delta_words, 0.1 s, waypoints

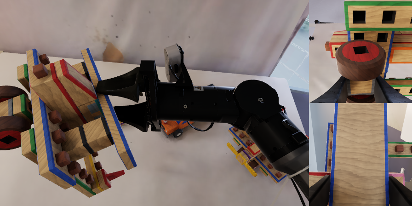R -73 271 214, -99 8 10, 8 100 3, 63. L -217 238 149, 78 -7 62, 8 100 2, 31. Camera 733, 0 79 61, 100 0 0

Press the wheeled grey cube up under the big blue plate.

R right 0 tipaway 0 close 41 L down 2 ccw 1 close 31
